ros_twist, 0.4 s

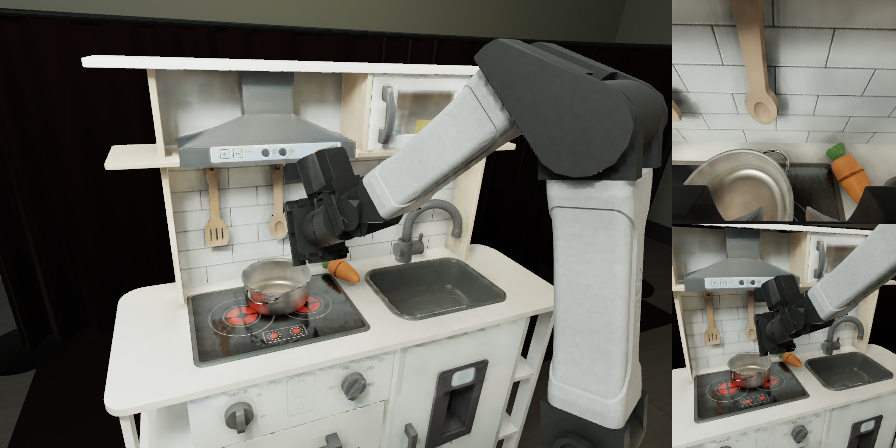R 459 134 85, 86 2 -50, 2 -100 1, 37. Camera -146 322 424, 86 -34 -39, -35 -94 4

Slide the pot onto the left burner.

twist: {linear: {x: -0.002, y: 0.006, z: 0.001}, angular: {x: 0.00, y: 0.00, z: 0.00}}
gripper: {position: 0.037}
